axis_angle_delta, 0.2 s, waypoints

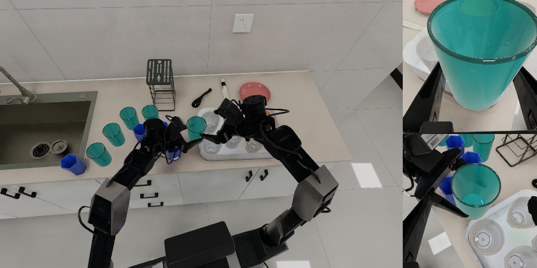R 370 -159 279, 63 64 -44, 72 -70 2, 100. L 406 -116 182, 24 -94 -25, -97 -25 1, 68. Camera -3 -3 869, 49 -16 -85, -28 -96 2

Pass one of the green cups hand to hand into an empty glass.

right position: 0.0 0.1 -0.6; rotation: -0.34 0.91 0.23 1.2; gripper: 10.0
left position: -0.1 -0.1 0.3; rotation: -0.63 -0.77 -0.11 0.3; gripper: 2.7
